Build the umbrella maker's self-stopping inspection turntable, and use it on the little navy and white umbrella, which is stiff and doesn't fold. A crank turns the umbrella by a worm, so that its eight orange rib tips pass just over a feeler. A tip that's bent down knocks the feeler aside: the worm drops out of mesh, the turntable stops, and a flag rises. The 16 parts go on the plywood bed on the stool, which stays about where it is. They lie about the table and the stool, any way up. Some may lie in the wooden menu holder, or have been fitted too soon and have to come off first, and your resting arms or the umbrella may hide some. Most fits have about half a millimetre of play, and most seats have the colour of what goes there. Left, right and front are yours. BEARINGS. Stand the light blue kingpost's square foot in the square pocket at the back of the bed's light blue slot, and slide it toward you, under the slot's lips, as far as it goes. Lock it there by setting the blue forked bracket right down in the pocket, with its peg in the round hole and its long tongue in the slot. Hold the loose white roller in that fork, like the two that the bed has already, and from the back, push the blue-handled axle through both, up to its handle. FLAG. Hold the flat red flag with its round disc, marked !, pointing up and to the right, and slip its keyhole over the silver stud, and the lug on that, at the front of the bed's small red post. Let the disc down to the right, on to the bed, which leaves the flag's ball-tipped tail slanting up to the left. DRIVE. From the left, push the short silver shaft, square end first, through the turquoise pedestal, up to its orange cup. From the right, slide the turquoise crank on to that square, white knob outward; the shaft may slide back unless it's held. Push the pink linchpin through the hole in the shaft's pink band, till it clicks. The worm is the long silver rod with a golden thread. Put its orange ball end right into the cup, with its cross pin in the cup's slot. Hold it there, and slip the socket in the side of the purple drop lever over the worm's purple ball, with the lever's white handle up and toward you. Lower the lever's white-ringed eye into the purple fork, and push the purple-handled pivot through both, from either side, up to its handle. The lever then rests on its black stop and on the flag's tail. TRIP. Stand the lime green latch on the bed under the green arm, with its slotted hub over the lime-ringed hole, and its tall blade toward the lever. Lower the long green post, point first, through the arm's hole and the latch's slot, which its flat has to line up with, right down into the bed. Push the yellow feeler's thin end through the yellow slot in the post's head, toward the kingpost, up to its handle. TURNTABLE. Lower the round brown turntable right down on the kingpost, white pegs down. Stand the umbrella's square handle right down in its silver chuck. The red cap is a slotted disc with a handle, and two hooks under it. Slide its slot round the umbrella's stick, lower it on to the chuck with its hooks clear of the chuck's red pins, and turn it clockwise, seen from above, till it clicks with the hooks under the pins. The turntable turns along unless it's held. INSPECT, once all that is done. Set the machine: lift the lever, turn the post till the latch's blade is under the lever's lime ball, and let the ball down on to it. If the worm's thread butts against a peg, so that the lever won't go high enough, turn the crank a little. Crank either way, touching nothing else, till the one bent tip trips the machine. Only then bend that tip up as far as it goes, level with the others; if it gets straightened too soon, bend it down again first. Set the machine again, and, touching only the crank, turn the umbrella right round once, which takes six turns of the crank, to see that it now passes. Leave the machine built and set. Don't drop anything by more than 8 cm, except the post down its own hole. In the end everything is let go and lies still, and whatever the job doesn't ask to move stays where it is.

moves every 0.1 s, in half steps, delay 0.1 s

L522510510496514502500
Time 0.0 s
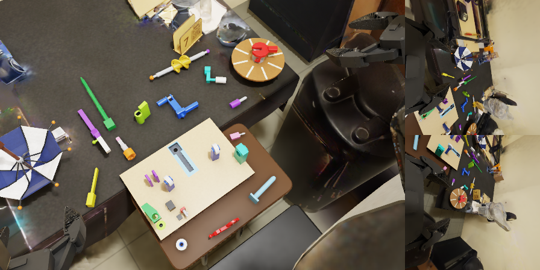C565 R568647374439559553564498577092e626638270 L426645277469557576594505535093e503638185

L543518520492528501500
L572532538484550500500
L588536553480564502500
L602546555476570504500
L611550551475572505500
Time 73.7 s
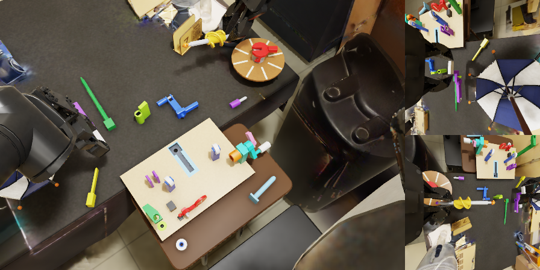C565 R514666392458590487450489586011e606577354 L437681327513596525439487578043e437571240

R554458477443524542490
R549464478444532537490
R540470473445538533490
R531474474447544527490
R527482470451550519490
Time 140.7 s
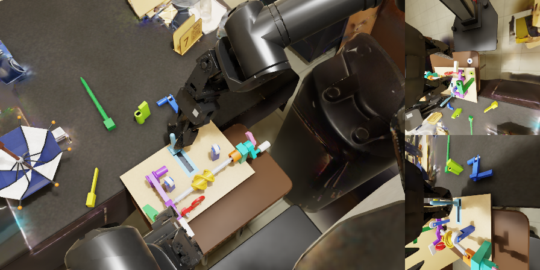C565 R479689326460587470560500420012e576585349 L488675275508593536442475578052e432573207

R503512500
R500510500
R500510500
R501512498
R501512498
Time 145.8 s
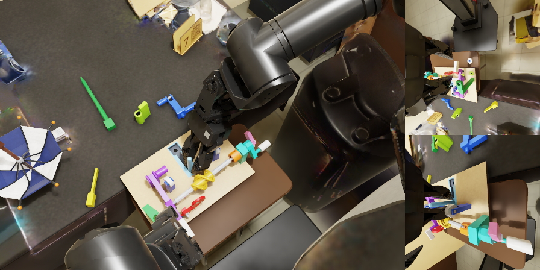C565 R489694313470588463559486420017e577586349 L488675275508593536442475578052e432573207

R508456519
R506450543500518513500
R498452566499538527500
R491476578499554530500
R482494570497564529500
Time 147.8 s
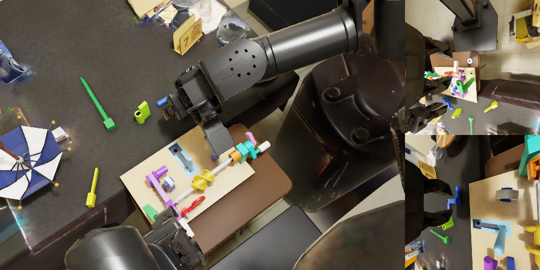C565 R480691354475590537417500444040e575602342 L488675275508593536442475578052e432573207

R506498515
R506498515
R506498512
R502498507
R501498506
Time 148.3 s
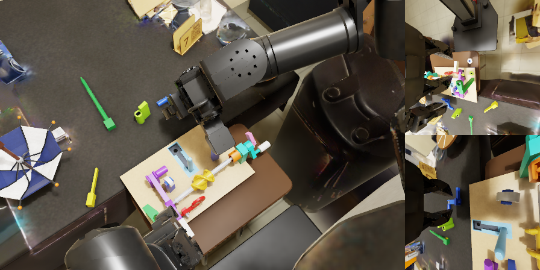C565 R480691355476589537417501445040e575602342 L488675275508593536442475578052e432573207

hold
hold
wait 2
R497518510
R492536519
R492544517
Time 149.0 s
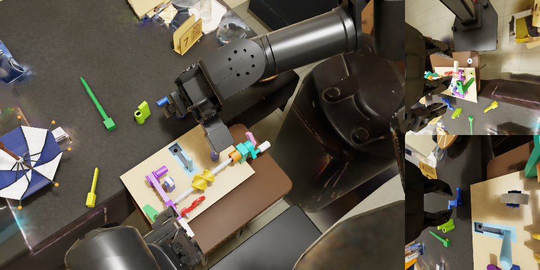C565 R480693357476589538417501445040e574602341 L488675275508593536442475578052e432573207

R491542511
R495524503497500500460
R498508499497500500460
R498502496497500500469
R498502496498500499479
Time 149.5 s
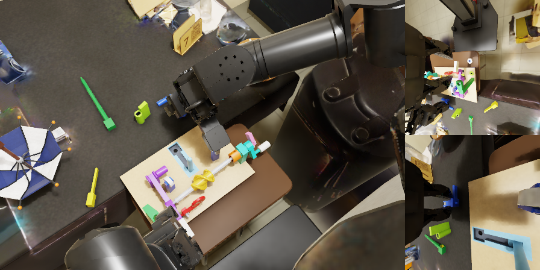C565 R479699360476589538417501445022e571604339 L488675275508593536442475578052e432573207

R498502496500500500479
R497502495499500502483
R500502497500500500483
R501502498500500500483
R501484498
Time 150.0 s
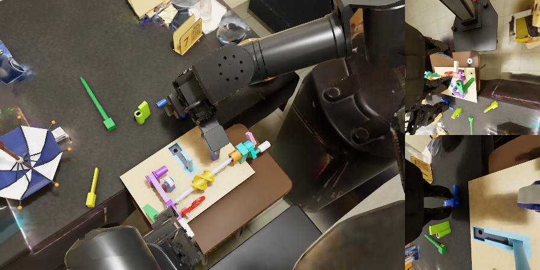C565 R479699359476589538417501445018e571604339 L488675275508593536442475578052e432573207

R501468498
R496452502
R493448505
R495466503
R497486503
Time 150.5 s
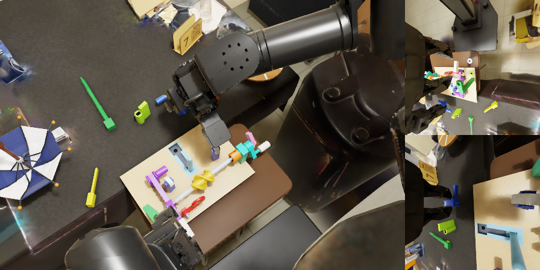C565 R479692359476590537417501445018e574601342 L488675275508593536442475578052e432573207

R499496502
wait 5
R508484493502480504490 L493506518493490487500
R518470484504460508490 L488512537486482473500
R527462483508442509490 L473500568482468465500
R525460479510432510490 L473488581476460457500
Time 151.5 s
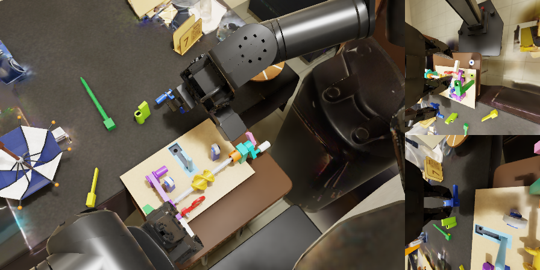C565 R481687357465588533430499429018e580597346 L488676278519594528433491574052e432572208

R525458479512430510490 L473476594478456457500
R525458479514430509490 L474474592478454457500
R525458476514428509490e548430523 L480474585478454454481
R524456480514430509490e543428520 L480474585480454455481
R526458480512432507490 L483474581482454452486
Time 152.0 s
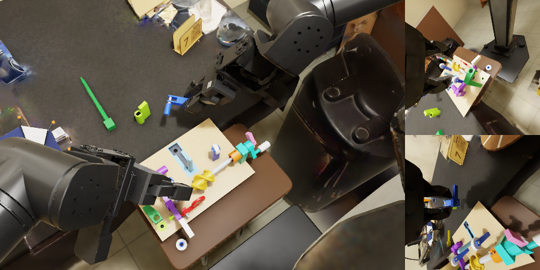C565 R486676350442581510488504401018e596583353 L485670298549585521416538540044e432572219

R526460480511434506490 L484474580483456451495e507530539
R525460479509434508490 L482474576483458451500
R525458476505434509490 L487470577484458446500
R526456475501438511490 L487466577487462443500
R526456477497440513490 L488468572488466442500
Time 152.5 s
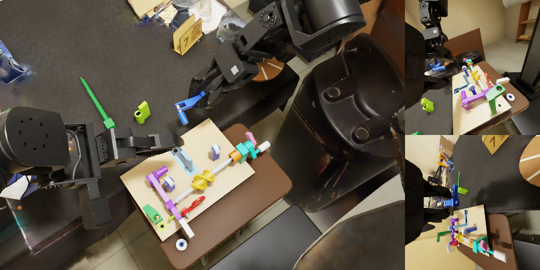C565 R491664342439575477547512413018e605572355 L484661317574558533438579502035e435579230

R519466487491450514490 L496468569492472447500
R511478493487462513490e489510501 L504468565495478452500
R506496499492482507490e487506500 L516482547497488472500
R505508504 L524500530498496490500
R504506498 L518500512
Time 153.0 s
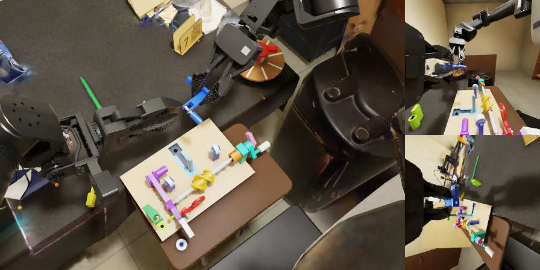C565 R494657339443567452572513432018e606572355 L486654332584529546473596489035e440587242

R503502497 L505500504
R503504497
R501502498
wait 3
L514504509503502503500
L530508517503502505500
L537508517
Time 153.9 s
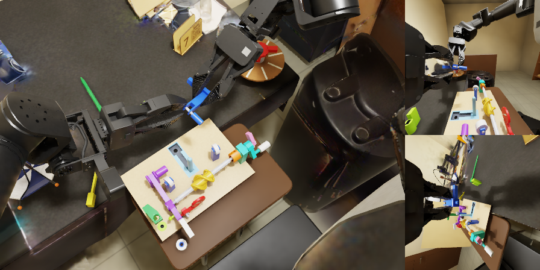C565 R494657338443567452572513432018e606572355 L488654334584529546472596489035e441588244

L534506515
L518506509500500500465
L507502503500502500465
L500498503500500500475
L502500501500500500489
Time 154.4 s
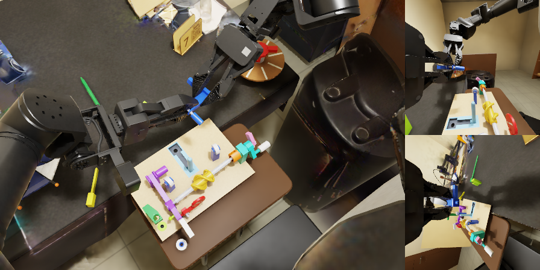C565 R494657338443567452572513432018e606572355 L493656337584530545472595490012e442589245

L500500500500500500489
L499498502502500501489
hold
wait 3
R500500500500500500514
R500500500500500500510
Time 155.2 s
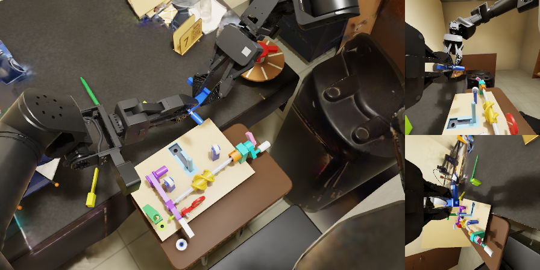C565 R494657338443567452573513432018e606572355 L494656337584530545471595490012e442589245

R500500500500500500508
hold
hold
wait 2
R514482511
R530464524
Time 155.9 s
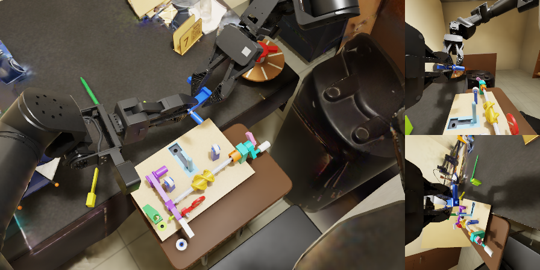C565 R494657338443567452573513433026e607572355 L493656337584530545471595490012e442589245

R532460534
R527464527
R514480514
R503492505
hold
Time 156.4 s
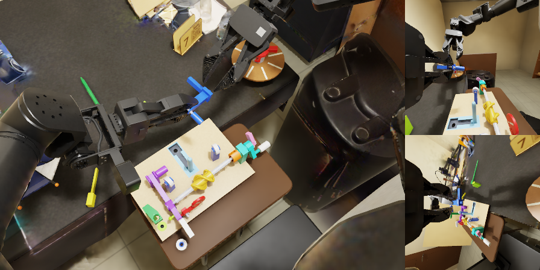C565 R500650344443567452573513432026e613569354 L493656337584530545471595490012e442589245

hold
L500500500488496498490
L500502500478492498490
L497502500474490500490
L498502499474490500490
L497502500476490501490
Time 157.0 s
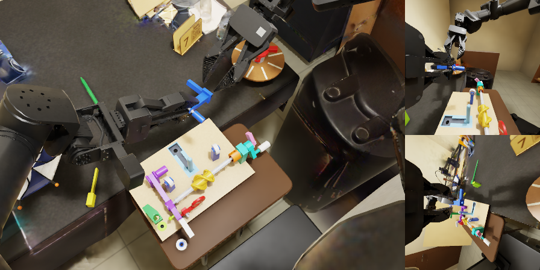C565 R500650344443567452573513432026e613569354 L494656337582536545474593474012e442588245

L498502499474490500490
L500502497474492500490
L498504496474492500490
L500504497474492500490
L498504499474490500490
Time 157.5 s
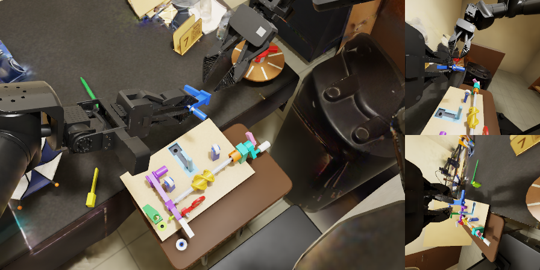C565 R500650344443567452573513432026e613569354 L494656337578545543478584451012e441585245

L498504499474490500490
L498504496474492500490
L498504496486496501490
Le498502493
hold
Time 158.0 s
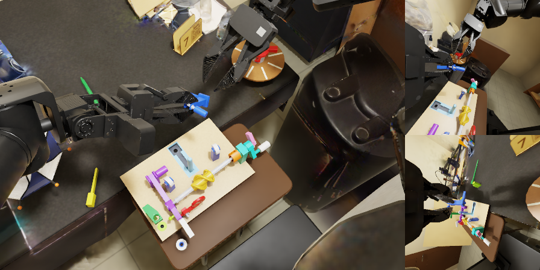C565 R500650344443567452573513432026e613569354 L493656337576553539482574435012e440583245

hold
hold
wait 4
R500490490489516488500
R499480482479530478500
R496472476473540470500
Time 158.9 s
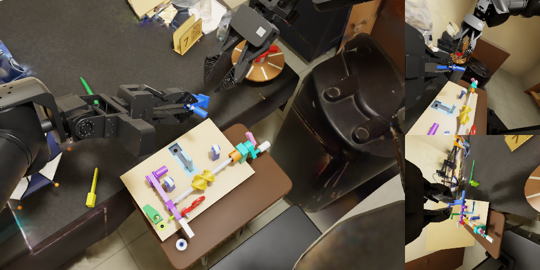C565 R501649343444568453567504426026e613567354 L493656337575553539482574435012e440583244

R494472479466546465500
R493476477463546463500
R492480481465546461500
R493482487466546459509
R493484489466544459509
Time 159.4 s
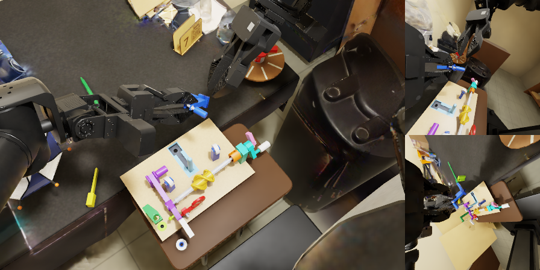C565 R501645336448572453524459412027e607561354 L493656337575553539482574435012e440583244

R495488491467542458507
R495492493468540456500e433474497
R495502496468536454500e418476493
R502516504472534449500
R494530501485522467500
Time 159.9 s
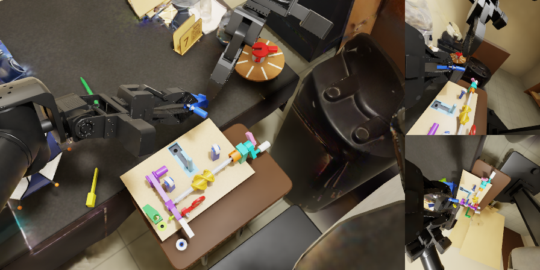C565 R501643332461574446471434431035e592556354 L493656337575553539482574435012e440583244

R488542496497508487500
R498532490
R499514494
hold
hold
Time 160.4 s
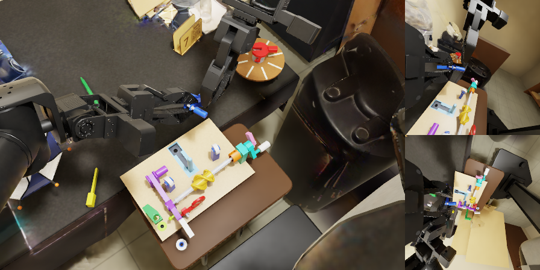C565 R499648332465576445460435436035e583558353 L493656337575553539482574435012e440583244

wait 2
R496514489
R489526478502498501500
R490528474
R492526478
R494514488501500498465
R498506493500500500465
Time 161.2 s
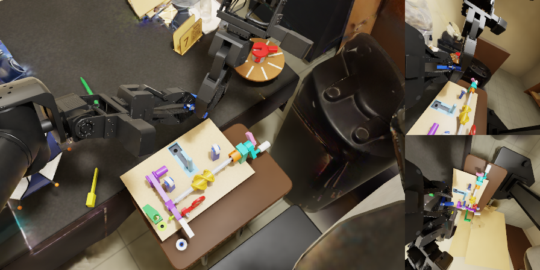C565 R497653328464576446460435435030e582560353 L493656337575553539482574435012e440583244

R498500499500500500474
R502500501500498500488
R502500501500498500488
R500500500500500500488
hold
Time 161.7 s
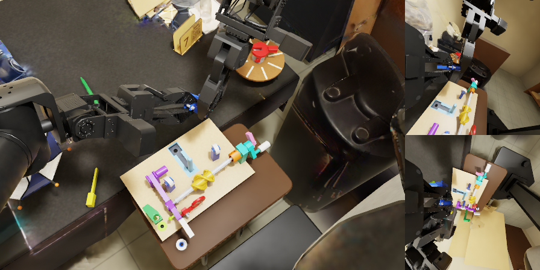C565 R497654327465576446460435435013e581561352 L493656337575553539482574435012e440583244

hold
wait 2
R502498501493498489490
R503494500486494479490
R496494505488496477490
R494496508489498478490
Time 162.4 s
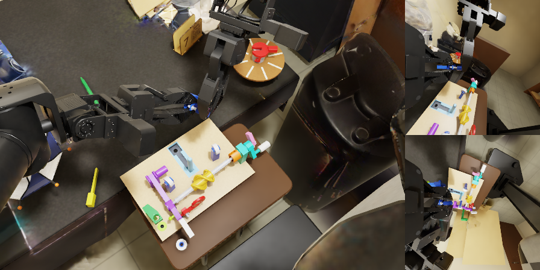C565 R498653327474576440456435438013e573562350 L493656337575553539482574435012e440583244

R500496503493498487490
R504498498498500493490
R516496493
R520496488
R523494488
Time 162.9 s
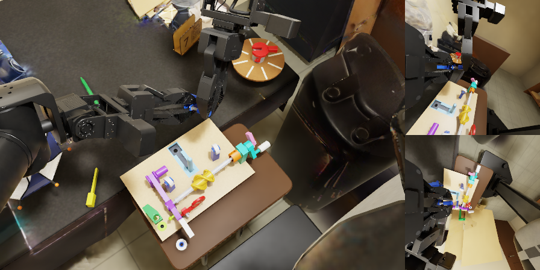C565 R499652326481575436451437440013e563564346 L493656337575553539482574435012e440583244

R526494487
R515494494e510480503
R507496498e497488497
hold
hold
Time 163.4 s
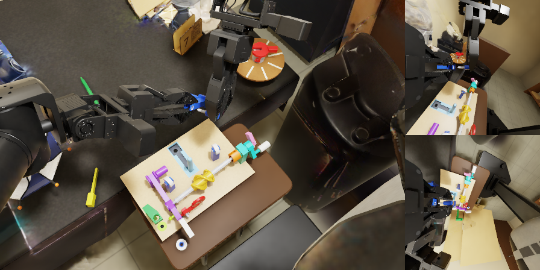C565 R503651324482575436451437440013e569560348 L493656337575553539482574435012e440583244

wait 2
R519496505
R542494511498504499490
R540494517501522493490
R528496513500538487490
R521500512498550483490
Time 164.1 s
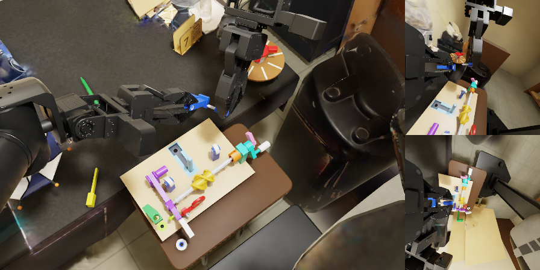C565 R508650326477575438443438447013e577556350 L493656337575553539482574435012e440583244

R516504515496558479490
R514506514492562478490
R510506516488566480490
R509508515484566479490
R507508513480564481490
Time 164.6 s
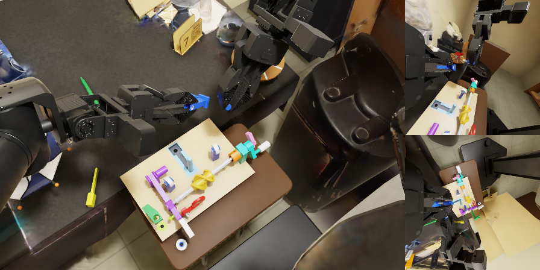C565 R508651330458576451415448493013e591544351 L493656337575553539482574435012e440583244

R506508515475562480490e546494501
R506508515472562480490e547500502
R499506514470562483490
R498508512467560484490
R500510516465558482490
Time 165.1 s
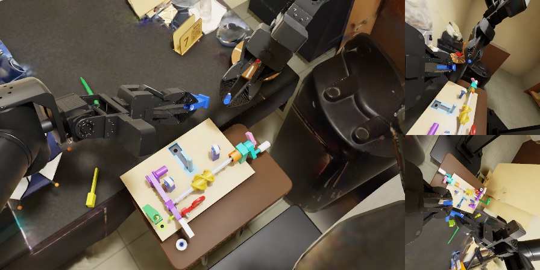C565 R508653335445574462421469553013e601543351 L493656337575553539482574435012e440583244

R499510517463556483490
R498510519461556481490e523520506
R496512517458554482490e521524506
R490506515455552482490
R491510521457552480490
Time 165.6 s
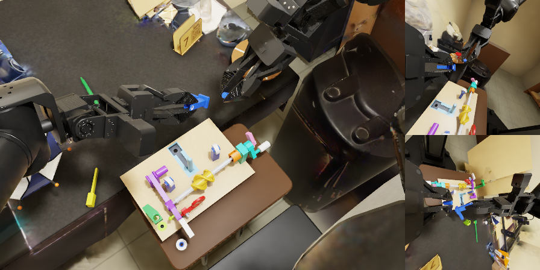C565 R507656340439572466458507591013e605546352 L493656337575553539482574435012e440583244

R490510522455550479490
R492510519454546478490
R490510525455546476490
R490510525456546475490e477522507
R487512526455542473490e468524505
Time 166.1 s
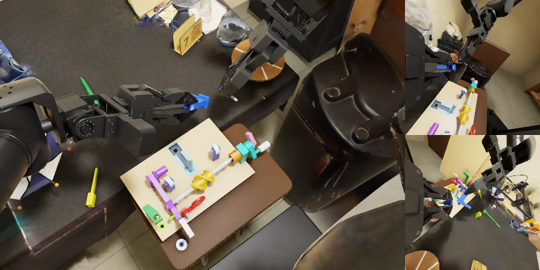C565 R506659346439571464508550586013e601549353 L493656337575553539482574435012e440583244

R486512527455542473490
R485514529460538473490 L497508497488484490490
R487514528463534473490 L494516495475468480490
R487516528468528476490 L492532481463460473490
R489520532475524480490 L495530478459456472490
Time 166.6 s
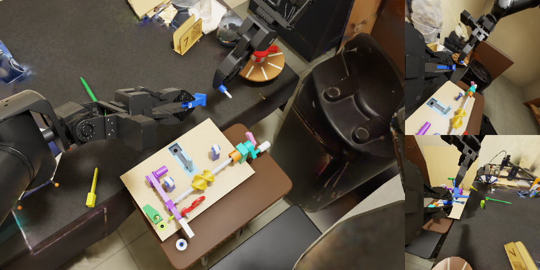C565 R504662351444570456548571552013e589555353 L492657338574550546501567426012e438584239

R494516521487512487490 L495530478456454472490
R498510512 L495524478454454471490e484500443
R499502502 L495522481453452472490e488498449
L495516483453450475490
L499514486454450478490
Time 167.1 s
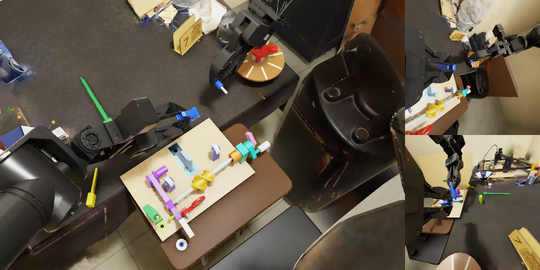C565 R503664355446571455557571542013e582560353 L488665334563554556551526418012e435583227

L497510487457450480490
L497512487457448483490
L494512488457448486490
L495508491459448490490e502504507
L495508493462446493490e504512514
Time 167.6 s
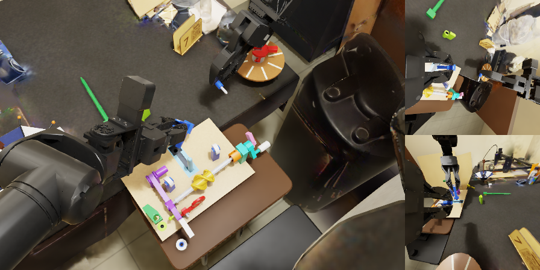C565 R503664354446571455557571542013e582560353 L484670331542570558587486453012e434579225

L501506496465446495490
L498510493466446498490
L497510495469444503490
L494512495472444506490
L499512494475444508490e519540534
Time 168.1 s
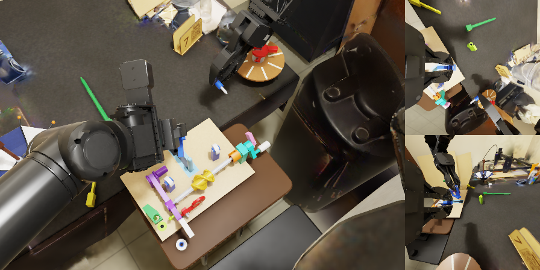C565 R503664354446571455557571542013e582560353 L481673329513587548597479511012e436582232

L498514493474442513490e524548537
L505522491479444514490
L504528495483446517490
L508536493491470508490
L514540499497494500490
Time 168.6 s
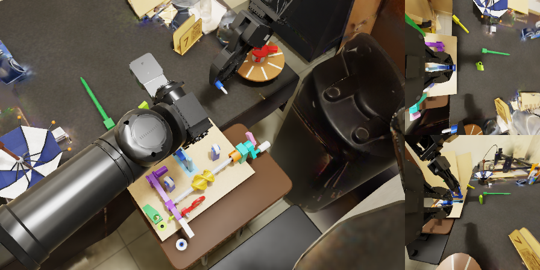C565 R503664354446571455557571542013e582560353 L478678327481594530581498559012e442592241

L498526499
L503510500
hold
hold
L503508503
L503518503
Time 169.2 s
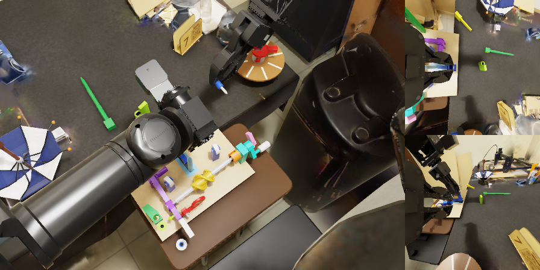C565 R503664354446571455557571542013e582560353 L479682327480594529580498560012e443595243

L501518498
L501514498
L500510500
L501512498
L501508498
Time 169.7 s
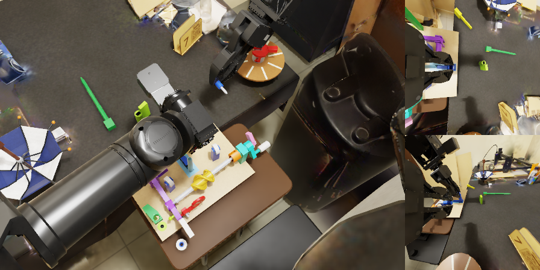C565 R503664354446571455557571542013e582560353 L479685328480594529580498560012e444596243

L500504500
hold
hold
L502510501
L502516501
L500514500
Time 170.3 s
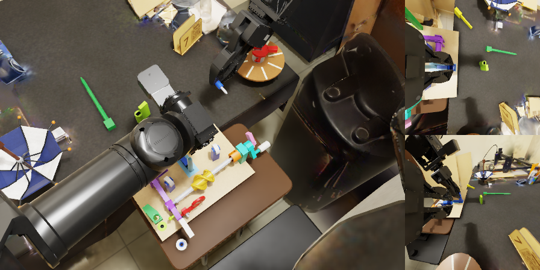C565 R503664354446571455557571542013e582560353 L479686327480594529580499560012e444597243

L503504500
L503504500
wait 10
L501504498503500500514
L503504500503500500510
L501502498500500500508
hold
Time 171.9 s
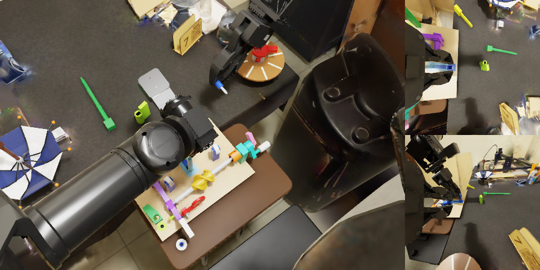C565 R503664354446571455557571542013e582560353 L479688328480593530580498560020e444597243

hold
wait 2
L505478491
L512456482
L527436455507508495500
L538428431512514494500
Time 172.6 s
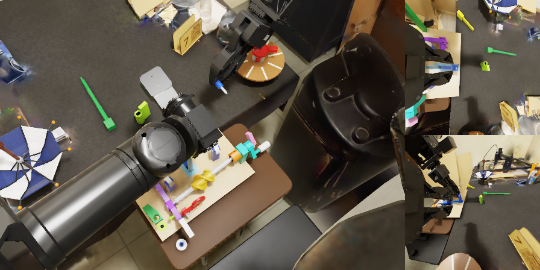C565 R503664354446571455557571542013e582560353 L481682324481593530580498559021e443595239

L539440401520526491500
L541452386530538486500
L528478373531538487500
L521492378530536488500
L517504387525532492526
